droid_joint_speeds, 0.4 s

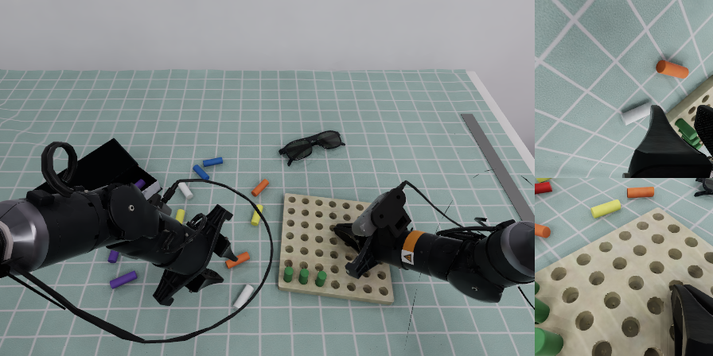R joints 16 109 -28 -37 -46 10, 331 -113 25, 58 60 -55, 72 -70 -1, 0. L joints -32 88 -43 -37 30 -47, 251 88 66, 18 -44 -88, 70 -57 43, 30. Camera 25 32 554, 63 -2 -78, -2 -100 2

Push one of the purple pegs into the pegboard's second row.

[0.00, 0.00, 0.00, 0.00, 0.00, 0.00, 1.00, 0.08, -0.32, 0.41, 0.27, -0.45, 0.39, 0.69]
